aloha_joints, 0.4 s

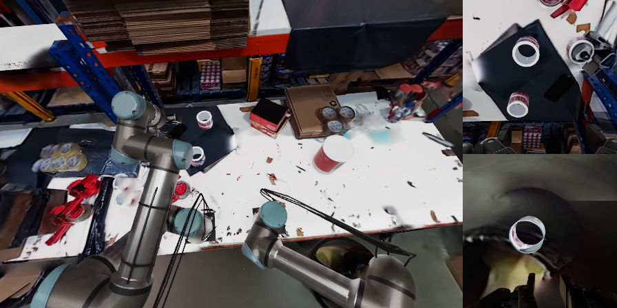R joints -215 -155 -97 -30 106 -126, -368 -601 451, 33 1 -95, 0 100 1, 34. L joints 71 -127 112 -103 -82 -15, 372 236 1171, 49 -1 -87, 3 100 1, 87. Camera -146 -6 1815, 47 -2 -88, -9 -100 -2
[1.245, -2.216, 1.948, -1.791, -1.425, -0.260, 1.00, -3.746, -2.700, -1.692, -0.519, 1.841, -2.201, 0.38]

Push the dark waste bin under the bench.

[1.245, -2.216, 1.948, -1.791, -1.425, -0.260, 1.00, -3.858, -2.615, -1.551, -0.784, 1.868, -2.280, 0.80]
